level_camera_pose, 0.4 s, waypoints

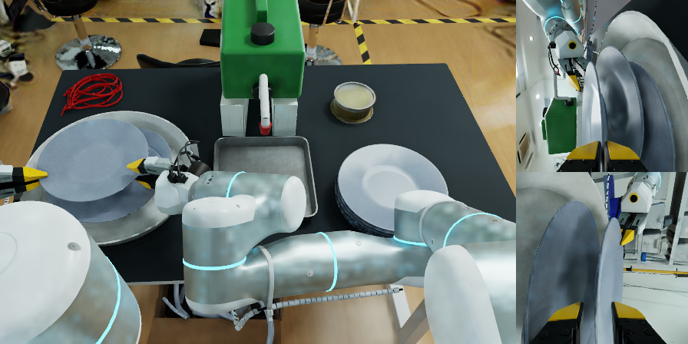R -260 747 601, -88 34 34, -32 -94 12, 29. L -463 750 591, 89 23 39, -20 97 -11, 3. Camera 845, 1 78 63, 100 -1 0
R435687400412534534468406512029 L384688398589523539480597489003

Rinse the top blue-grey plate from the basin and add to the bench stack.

R434687401412534534468406511029 L384688398589523539480597489000
